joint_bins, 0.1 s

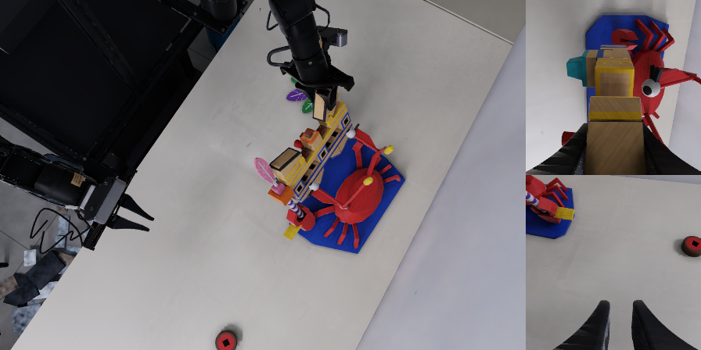R joints 14 37 -25 -4 31 5, 223 -267 227, 79 11 -60, 15 -99 3, 15. L joints -28 89 -77 7 48 -117, 385 143 224, 51 -12 -85, 86 0 51, 31. Camera 453 -195 964, -12 18 -98, 84 55 0

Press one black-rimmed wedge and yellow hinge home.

128 128 128 128 128 128 40 128 128 128 128 128 128 0
